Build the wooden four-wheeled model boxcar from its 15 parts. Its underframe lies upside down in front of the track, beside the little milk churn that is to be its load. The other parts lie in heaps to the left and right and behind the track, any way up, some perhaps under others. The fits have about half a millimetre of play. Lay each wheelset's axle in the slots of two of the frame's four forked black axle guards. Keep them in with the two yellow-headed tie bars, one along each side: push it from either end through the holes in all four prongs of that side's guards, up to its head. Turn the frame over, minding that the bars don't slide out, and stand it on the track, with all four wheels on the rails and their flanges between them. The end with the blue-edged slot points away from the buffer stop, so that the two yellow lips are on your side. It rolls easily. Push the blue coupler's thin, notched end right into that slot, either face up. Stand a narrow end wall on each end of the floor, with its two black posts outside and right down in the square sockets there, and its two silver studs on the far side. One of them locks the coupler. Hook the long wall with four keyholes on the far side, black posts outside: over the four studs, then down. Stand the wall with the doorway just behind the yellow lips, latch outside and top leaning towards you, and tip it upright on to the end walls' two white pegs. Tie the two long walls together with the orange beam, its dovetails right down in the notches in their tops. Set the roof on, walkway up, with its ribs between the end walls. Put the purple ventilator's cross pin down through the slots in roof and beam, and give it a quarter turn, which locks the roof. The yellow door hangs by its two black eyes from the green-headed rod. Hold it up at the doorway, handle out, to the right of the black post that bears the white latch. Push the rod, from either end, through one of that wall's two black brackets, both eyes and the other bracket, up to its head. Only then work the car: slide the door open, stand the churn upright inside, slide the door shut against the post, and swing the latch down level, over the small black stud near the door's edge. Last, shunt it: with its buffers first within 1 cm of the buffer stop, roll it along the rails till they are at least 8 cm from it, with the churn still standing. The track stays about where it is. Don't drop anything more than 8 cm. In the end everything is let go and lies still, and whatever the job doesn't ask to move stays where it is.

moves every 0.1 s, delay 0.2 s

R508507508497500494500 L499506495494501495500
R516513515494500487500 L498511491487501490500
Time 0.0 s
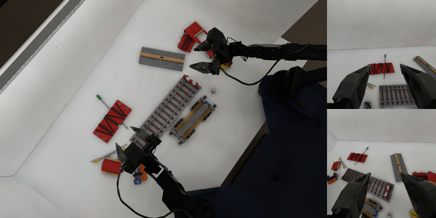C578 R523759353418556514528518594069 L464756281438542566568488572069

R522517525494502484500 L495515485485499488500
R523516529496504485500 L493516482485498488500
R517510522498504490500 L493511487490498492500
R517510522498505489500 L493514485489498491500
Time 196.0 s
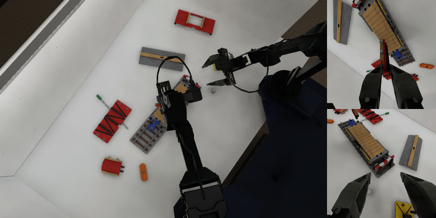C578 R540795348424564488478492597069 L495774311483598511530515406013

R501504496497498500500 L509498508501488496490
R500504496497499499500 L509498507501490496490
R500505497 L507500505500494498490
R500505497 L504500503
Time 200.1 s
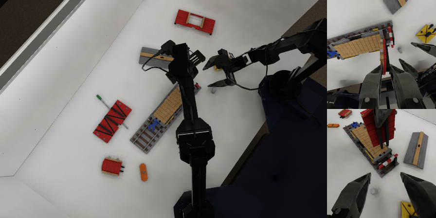C578 R541796346425563483477499597069 L523778337524596485576491564013

L496504501497492500490
L495503501499495500490
L494504500499496500490
L494504500499496500490
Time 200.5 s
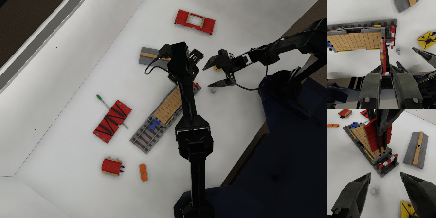C578 R541796346425563483477499597069 L525781338527594482566495575013

L494504500499496500490
L495502500500497500490
L495499500
L495496500
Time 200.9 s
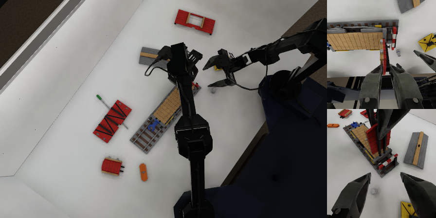C578 R541796346425563483477499597069 L525784338528594481563497577013

L495496499
L495497499
L496497499
L497497499
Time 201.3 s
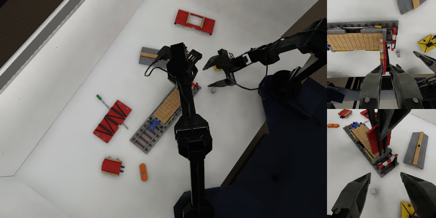C578 R541796346425563483477499597069 L524784338528594481563496578013

L499496499
L499496500
L500496500
L500497500
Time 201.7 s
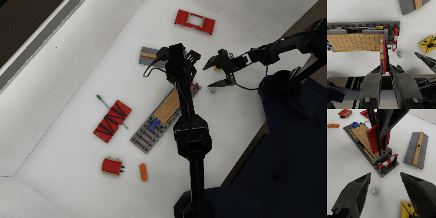C578 R541796346425563483477499597069 L523784338529594481562497578013

L500498501
hold
hold
hold
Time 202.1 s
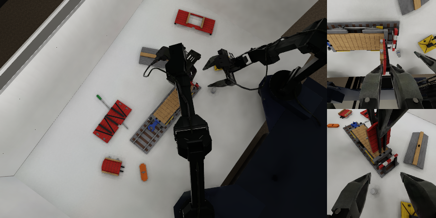C578 R541796346425563483477499597069 L523783338529594482562496578013

L500502500
L500505500
L500507500
L499509500
L499508499
L500507499
L500506498
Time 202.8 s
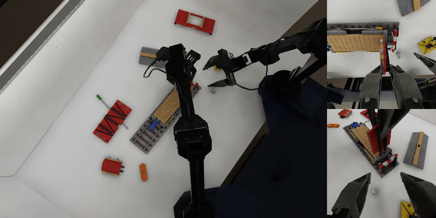C578 R541796346425563483477499597069 L523785338528594483562496579013

L500505498
L500505499
L499504499
L499504499
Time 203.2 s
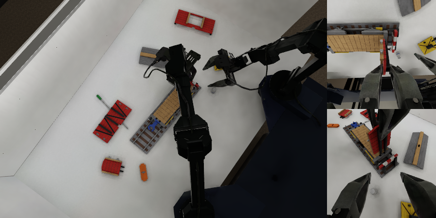C578 R541796346425563483477499597069 L523785338528594483562496579013

L499504499
L499504499
L499504499
L501503499
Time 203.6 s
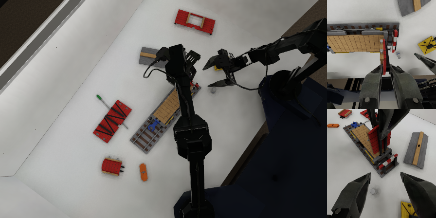C578 R541796346425563483477499597069 L523785338528594483562496578013

hold
hold
hold
hold
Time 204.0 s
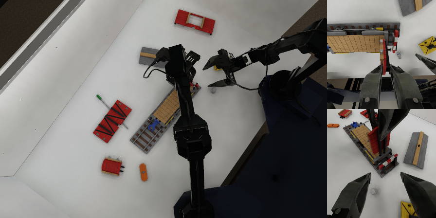C578 R541796346425563483477499597069 L523786338528594482562496578013

L502500500
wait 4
L501502500499500500490
L500503500
L500503500
L500501501
L500502501
L501503501
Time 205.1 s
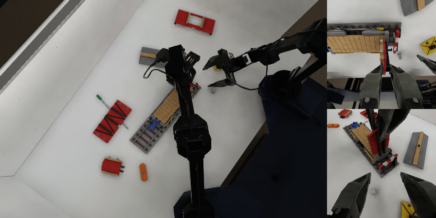C578 R541796346425563483477499597069 L523787337529594481562497578013

L500503500
L500503500
L501502500
hold
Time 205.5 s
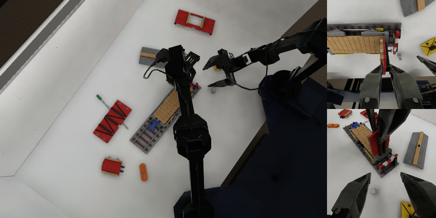C578 R541796346425563483477499597069 L523788338529594481562497579013

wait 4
L501502500
L500503500
L500505499
L500505500
L501505500
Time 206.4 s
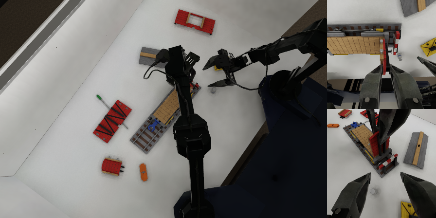C578 R541796346425563483477499597069 L523789338529594481562497579013

L500505500
L500504500
L501502500
hold
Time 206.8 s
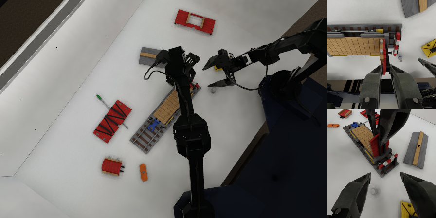C578 R541796346425563483477499597069 L523791338529594481561497579013

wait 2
L501500500500501500514
L500501499500501500510
L501500500500501500507
L501500500
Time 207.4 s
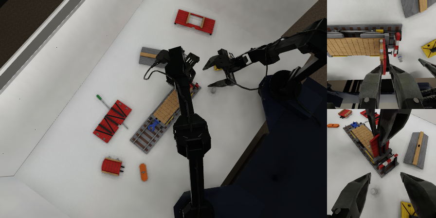C578 R541796346425563483477499597069 L523791338529594481562497579018

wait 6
L495485503
L491470507
L478465501499496498500
L466468492497492496500
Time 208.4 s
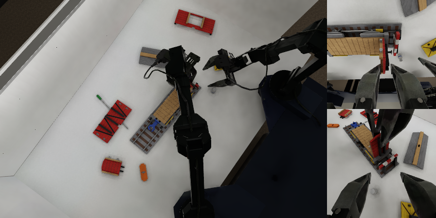C578 R541796346425563483477499597069 L523787338528594480563497577022

L457481483497490495500
L456487479499491496500
L460492477500493497500
L474493484501495498500
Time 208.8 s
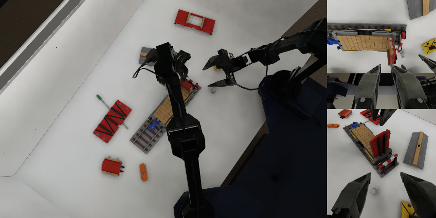C578 R541796346425563483477499597069 L514781335534592478558498582022

L476495483500496498540
L472497479500496498540
L467498475500496498535
L472497481501495499515
